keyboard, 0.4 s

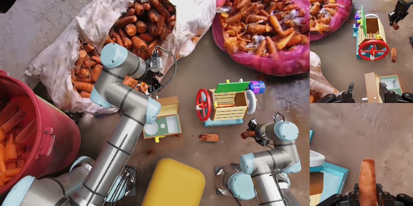R 506 1125 120, 0 100 8, 38 8 -92, 32. L 32 860 306, 50 86 4, 8 0 -100, 48. Camera 1256, 1 97 24, 100 -1 0

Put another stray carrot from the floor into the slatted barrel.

R> a53 r65 w68 i6 e8 j2 x32 L> x1
